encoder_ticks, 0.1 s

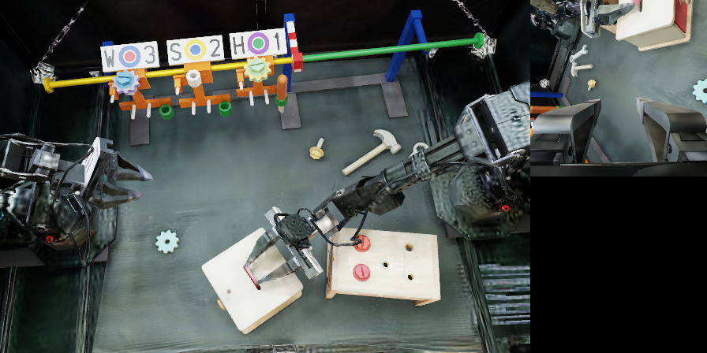R joints 8 15 32 -36 -35 25, -158 46 139, -48 83 -29, -87 -50 1, 34. L joints -4 -62 53 0 47 62, -10 244 251, -7 -78 -62, -43 58 -69, 38. Camera -309 23 1003, 37 -1 -93, -6 -100 -2
2143,2214,2412,1639,1647,2334,34,1999,1340,2655,2045,2584,2750,38

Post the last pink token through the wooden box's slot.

2143,2225,2418,1652,1635,2319,0,1999,1340,2655,2045,2584,2750,39
